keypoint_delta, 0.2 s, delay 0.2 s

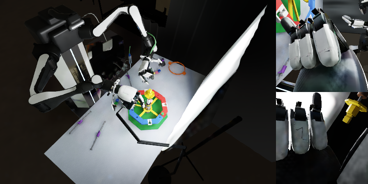R -24 756 395, 45 86 26, -86 34 38, 91, tips 35 126 70, 36 9 77, 23 74 8, 39 72 -5, 53 72 -17. L 92 885 670, 9 94 -33, -55 -23 -80, 51, tips 28 -111 74, 30 -34 77, 20 -74 9, 32 -73 -5, 47 -73 -20. Camera 1024, 0 84 54, 100 0 0

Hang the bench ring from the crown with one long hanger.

R500500500503498498496501502t500499500i500500500 L459534528480508511515500508t500499500i500501500r500500500
